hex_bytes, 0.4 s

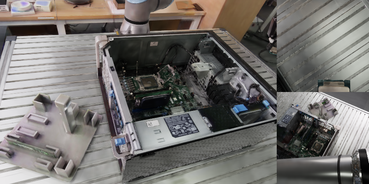R 527 287 531, 0 100 0, 96 0 -29, 45. Camera 489, 10 73 68, 99 -13 0

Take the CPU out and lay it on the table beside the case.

8187D9E2D800800800A75
